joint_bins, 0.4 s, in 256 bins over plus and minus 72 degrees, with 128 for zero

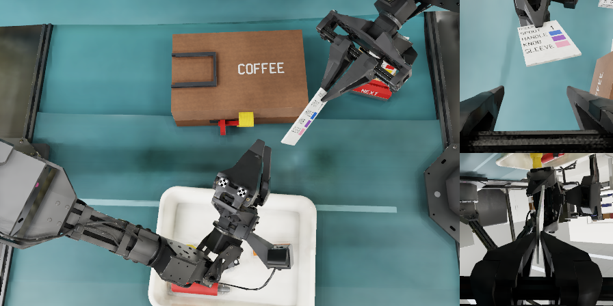R joints -53 -1 30 64 84 68, 119 -144 223, -65 63 -42, -73 -67 13, 2. L joints -19 39 6 107 95 -52, 31 -47 190, 85 -46 27, 18 -22 -96, 68. Camera -159 -11 792, 30 3 -95, 2 -100 -2

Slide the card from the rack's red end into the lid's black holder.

128 128 128 129 128 127 0 128 129 127 129 129 127 252
